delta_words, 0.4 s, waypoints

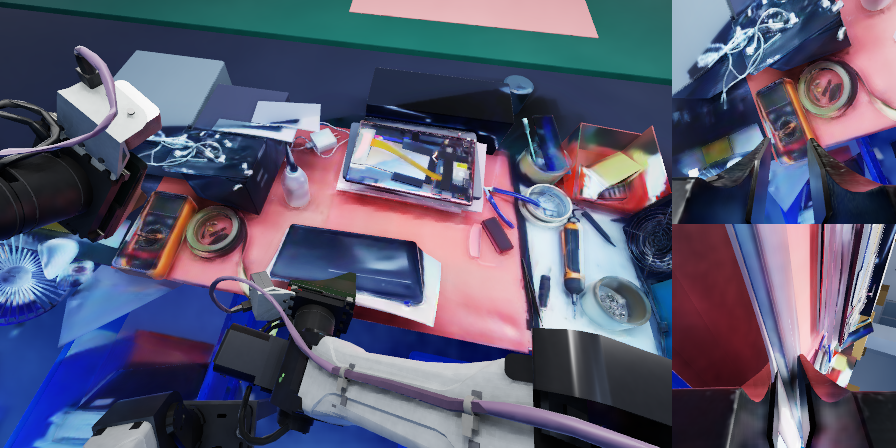R 16 491 154, 14 48 87, 21 -87 44, 13. L -256 302 212, 15 65 75, 75 42 -51, 30. Camera 558, 0 88 47, 100 0 0

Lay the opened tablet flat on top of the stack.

R right 20 down 30 near 10 tipnear 2 cw 1 tipright 6 open 18 L right 0 tipaway 0 close 1
